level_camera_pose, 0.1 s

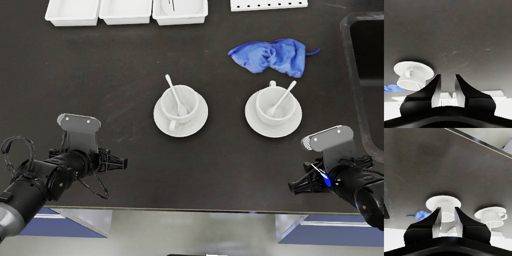R 205 705 241, -18 83 53, -95 0 -32, 21. L -257 709 284, 10 84 54, -98 0 18, 21. Camera 853, -7 90 43, 100 7 0
R551676310482583553405500468021 L436677321510584554402500518021

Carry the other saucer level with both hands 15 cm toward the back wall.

R551676311482583553405500468022 L436676322510583556402500518022
